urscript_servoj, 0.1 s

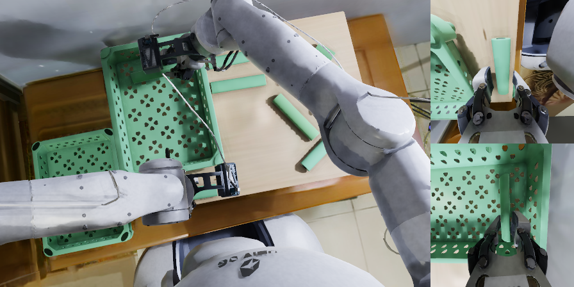R joints -26 -88 12 -32 -45 -55 31, 527 70 273, 0 61 -80, 100 -1 0, 20. L joints 16 -58 26 -116 30 -2 -58, 238 82 255, -1 -11 -99, -100 5 0, 41. Camera 201 27 1153, 15 -3 -99, -20 -98 0
servoj([-0.4586, -1.5403, 0.2031, -0.5580, -0.7808, -0.9561, 0.5358]) # right
rq_move(214) # right
servoj([0.2852, -1.0152, 0.4479, -2.0305, 0.5207, -0.0281, -1.0170]) # left
rq_move(171) # left

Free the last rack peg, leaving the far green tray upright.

servoj([-0.4605, -1.5438, 0.2001, -0.5522, -0.7823, -0.9572, 0.5350]) # right
rq_move(255) # right
servoj([0.2885, -1.0148, 0.4443, -2.0299, 0.5219, -0.0302, -1.0171]) # left
